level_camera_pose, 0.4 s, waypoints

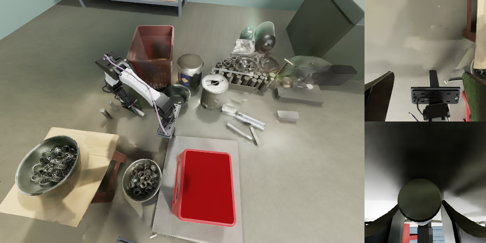R -334 799 517, 29 93 -20, 57 0 82, 43. L -492 301 -240, -45 89 12, 24 -1 97, 87. Camera 811, 0 88 47, 100 0 0
R417700379529593480557500582043 L377575190455589512524499597087

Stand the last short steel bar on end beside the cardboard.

R413702381528594480557500582044
